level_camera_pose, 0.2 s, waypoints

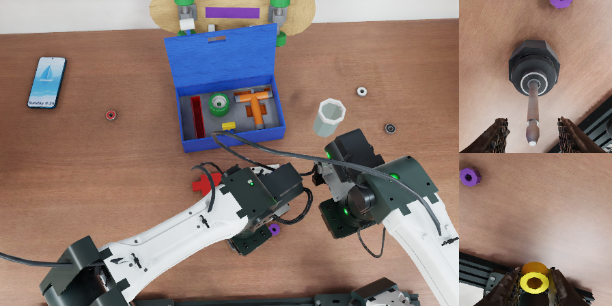R 202 726 148, -1 100 2, 93 0 38, 18. L 10 773 134, -4 100 -3, 57 0 -82, 37. Camera 891, -1 93 37, 100 1 0
R551681287499600502593500538018 L503693284496600497557500418037

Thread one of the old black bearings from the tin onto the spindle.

R551681287499600501593500538000 L501684285501600501561500420037
